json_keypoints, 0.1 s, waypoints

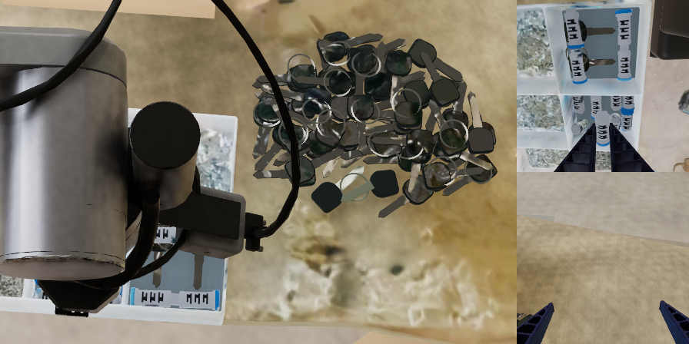R 542 -318 146, 80 21 -57, 26 -96 1, 103. L 302 97 70, 1 0 -100, -100 1 -1, 15. Camera 151 7 854, 27 -4 -96, 5 -100 6
{"right": {"points": [446.1, -343.0, 214.1, 525.4, -258.3, 145.3, 558.1, -377.3, 147.0]}, "left": {"points": [300.9, 97.2, 189.8, 284.5, 96.9, 69.6, 319.1, 96.5, 69.9]}}

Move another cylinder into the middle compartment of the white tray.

{"left": {"points": [299.1, 98.6, 163.7, 289.1, 99.3, 43.7, 309.1, 98.2, 43.7]}}
